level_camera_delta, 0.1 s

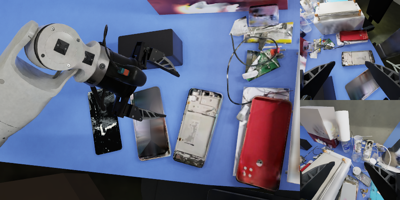R 226 653 164, -25 59 77, 96 2 29, 82. L -238 724 170, 53 82 -21, -36 -1 -93, 82. Camera 856, -34 92 20, 94 35 0

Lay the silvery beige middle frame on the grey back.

L514513482508535512500
